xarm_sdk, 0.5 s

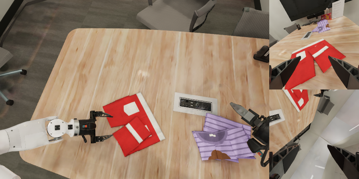R 425 -338 422, 63 73 -25, -29 52 81, 82. L 353 124 110, 36 -83 -44, -93 -27 -26, 82. Camera 90 -53 1054, 45 10 -89, 21 -98 0
right.set_servo_cartesian([425.1, -337.5, 421.8, 107.1, 32.5, 148.7])
right.set_gripper_position(850)
left.set_servo_cartesian([353.4, 124.0, 110.4, -149.5, -59.6, -100.9])
left.set_gripper_position(850)

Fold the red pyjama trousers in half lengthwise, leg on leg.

right.set_servo_cartesian([425.2, -337.5, 421.7, 107.1, 32.5, 148.7])
left.set_servo_cartesian([377.9, 44.9, 112.6, -155.4, -46.8, -118.6])
